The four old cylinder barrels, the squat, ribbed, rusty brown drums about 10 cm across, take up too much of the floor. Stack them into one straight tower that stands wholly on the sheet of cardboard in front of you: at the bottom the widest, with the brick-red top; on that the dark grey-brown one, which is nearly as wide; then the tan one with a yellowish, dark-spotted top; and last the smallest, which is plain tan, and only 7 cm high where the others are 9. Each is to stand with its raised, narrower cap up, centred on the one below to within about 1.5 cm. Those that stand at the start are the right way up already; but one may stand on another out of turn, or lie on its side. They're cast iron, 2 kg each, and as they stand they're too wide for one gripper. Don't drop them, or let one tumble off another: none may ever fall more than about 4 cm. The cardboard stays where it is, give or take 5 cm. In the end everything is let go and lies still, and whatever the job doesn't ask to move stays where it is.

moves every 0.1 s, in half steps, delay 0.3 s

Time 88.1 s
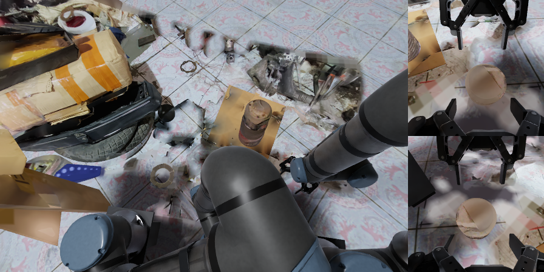C568 R569728283456582463436500576088 L551727268543582537565500424087

R502506493 L502508493500498500500
R502506493 L502508493
R502506493 L502508495
R502506493500496500500 L502508493500496500500
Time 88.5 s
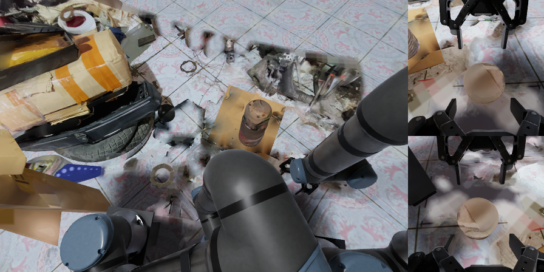C568 R569729283457582462435500576088 L551729267543582537565500424087

R502508493 L502508493
R502508493 L502508493
R502508495 L502508493
R502506495 L502508493
